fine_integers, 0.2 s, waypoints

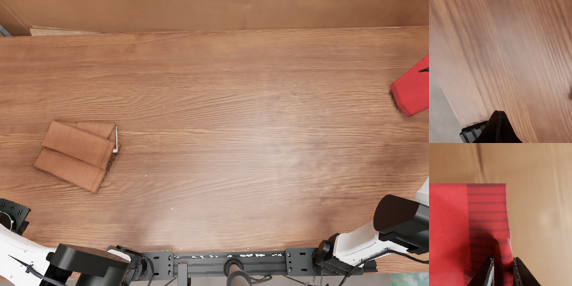R 408 -547 515, 44 -90 -4, -16 -13 98, 12. L 96 488 170, 6 16 -99, 93 -37 0, 0. Camera 35 36 906, 33 0 -94, -2 -100 0
40808,-54736,51525,16264,2061,5095,1166,9585,48845,17008,-25141,-17040,-2065,0

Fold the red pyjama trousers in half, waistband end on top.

39052,-44690,46525,18871,3111,4441,0,9549,48834,16900,-25032,-17226,-2017,0
